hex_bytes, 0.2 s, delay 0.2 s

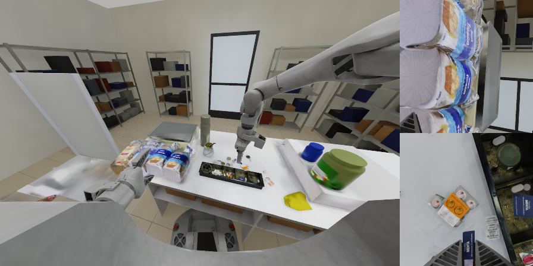R 233 512 479, 1 100 0, -53 1 -84, 10. L -228 381 347, 1 36 93, -1 -93 36, 119. Base. Camera 568, -1 54 84, 100 1 0

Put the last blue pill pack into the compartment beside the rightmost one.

8118447EA7F28017DAF1A80080080080080080001C800800800
